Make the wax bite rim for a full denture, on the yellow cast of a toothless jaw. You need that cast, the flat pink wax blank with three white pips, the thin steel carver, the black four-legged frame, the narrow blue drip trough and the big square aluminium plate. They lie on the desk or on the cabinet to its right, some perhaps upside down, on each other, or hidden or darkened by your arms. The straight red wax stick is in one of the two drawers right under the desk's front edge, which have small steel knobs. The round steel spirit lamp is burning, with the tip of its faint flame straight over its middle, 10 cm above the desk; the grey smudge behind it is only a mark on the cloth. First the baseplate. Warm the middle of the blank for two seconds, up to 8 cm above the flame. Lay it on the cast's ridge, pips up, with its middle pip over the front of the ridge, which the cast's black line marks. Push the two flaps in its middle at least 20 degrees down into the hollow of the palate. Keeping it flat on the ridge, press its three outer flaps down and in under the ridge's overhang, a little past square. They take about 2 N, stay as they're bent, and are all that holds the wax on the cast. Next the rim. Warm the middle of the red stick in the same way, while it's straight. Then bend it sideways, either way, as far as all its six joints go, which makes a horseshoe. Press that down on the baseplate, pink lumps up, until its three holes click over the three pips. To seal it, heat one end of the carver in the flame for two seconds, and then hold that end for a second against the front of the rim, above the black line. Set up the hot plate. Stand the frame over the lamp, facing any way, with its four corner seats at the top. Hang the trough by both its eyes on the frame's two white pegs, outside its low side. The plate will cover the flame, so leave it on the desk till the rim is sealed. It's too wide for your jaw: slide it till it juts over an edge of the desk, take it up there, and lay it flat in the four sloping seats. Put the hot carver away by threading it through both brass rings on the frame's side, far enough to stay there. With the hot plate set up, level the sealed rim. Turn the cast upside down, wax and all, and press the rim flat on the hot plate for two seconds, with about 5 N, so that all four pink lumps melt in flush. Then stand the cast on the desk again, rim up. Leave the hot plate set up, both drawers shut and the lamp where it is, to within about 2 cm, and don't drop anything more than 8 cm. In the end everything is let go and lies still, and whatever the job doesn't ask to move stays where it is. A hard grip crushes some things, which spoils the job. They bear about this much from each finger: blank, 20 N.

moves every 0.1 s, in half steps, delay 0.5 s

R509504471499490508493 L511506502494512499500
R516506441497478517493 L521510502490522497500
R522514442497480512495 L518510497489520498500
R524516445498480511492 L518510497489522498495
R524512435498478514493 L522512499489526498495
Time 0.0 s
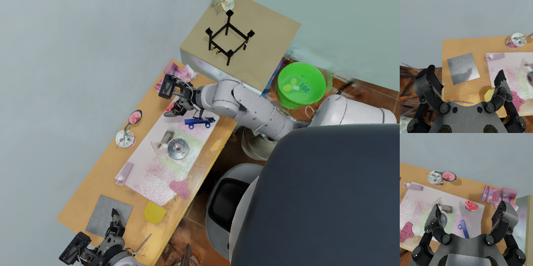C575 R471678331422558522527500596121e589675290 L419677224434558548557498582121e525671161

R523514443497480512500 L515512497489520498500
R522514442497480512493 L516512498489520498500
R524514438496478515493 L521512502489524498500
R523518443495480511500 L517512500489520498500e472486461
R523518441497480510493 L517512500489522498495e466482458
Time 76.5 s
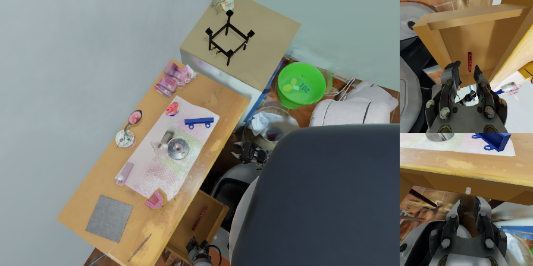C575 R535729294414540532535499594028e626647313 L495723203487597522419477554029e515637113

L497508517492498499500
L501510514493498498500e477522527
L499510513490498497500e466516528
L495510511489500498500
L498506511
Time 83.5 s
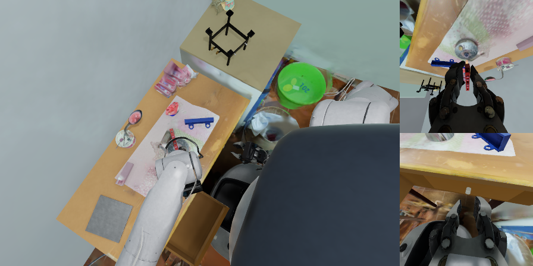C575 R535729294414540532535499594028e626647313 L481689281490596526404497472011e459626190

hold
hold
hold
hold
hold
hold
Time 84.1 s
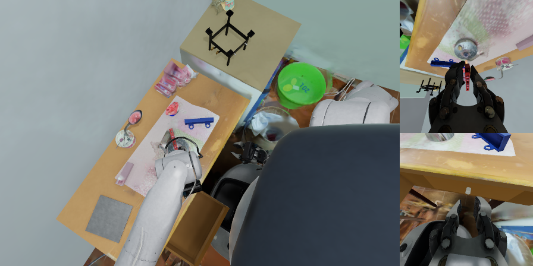C575 R535729294414540532535499594028e626647313 L481689281490596526404497472011e458626190

hold
hold
hold
hold
hold
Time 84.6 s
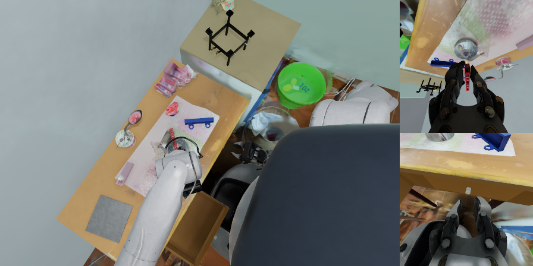C575 R535729294414540532535499594028e626647313 L481689281490596526404497472011e458626190

hold
hold
hold
hold
hold
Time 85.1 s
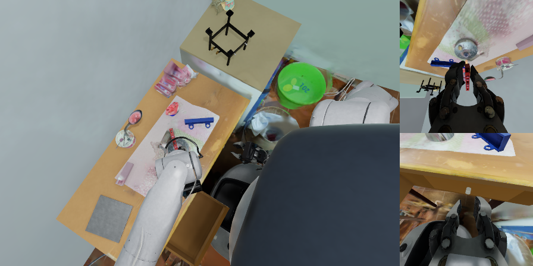C575 R535729294414540532535499594028e626647313 L481689281490596526404497472011e458626190

hold
hold
hold
R488486484486500501500 L509510471498500487490
R475474469471500501500 L516518444494500475490
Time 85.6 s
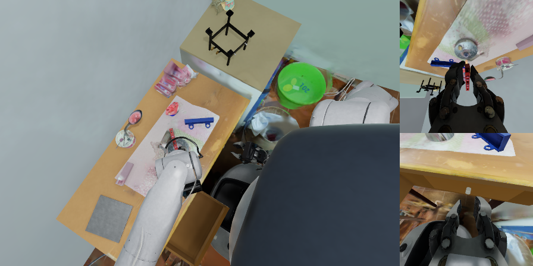C575 R535729294414540532535499594028e626647313 L481689281490596526404497472011e458626190

R478476474476500501500 L509516451495498479490
R481478474477500499500 L510514453495500479490
R475474466470500500500 L516518441493500473490
R478476474476500501500 L509516451495498479490
R479476475476502501500 L510514450495498479490e516534451
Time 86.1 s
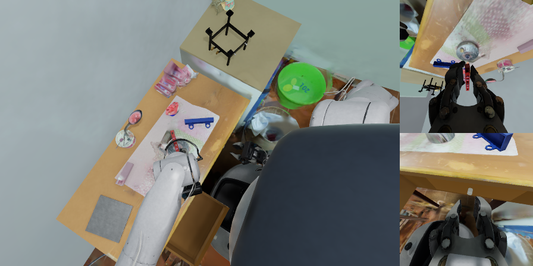C575 R533727291414543528535509593028e625646314 L482691276498597524404505473011e458627186

R474474467470502500500e506494498 L515516439493500473490e522540442
R477476475477500499500 L510516453495498479490
R477476479477502499500 L512516452495496479490
R471472474470502500500 L515518439493498473490
R476474481477502502500 L508516450493498480490
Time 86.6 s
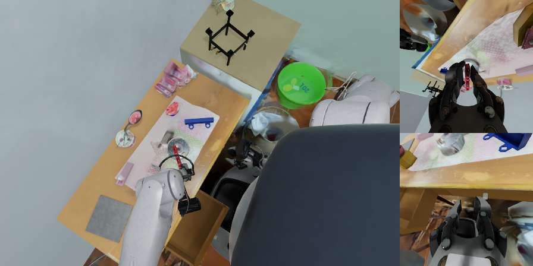C575 R528722284414548518536529589028e625644317 L486694264517597519406522473011e459632173

R471472484476500501500 L500508480497498492490e519524481
R463470480466500500500 Le516524495
R449458485462502503500
R449460488464502502500
R447458492464502502500
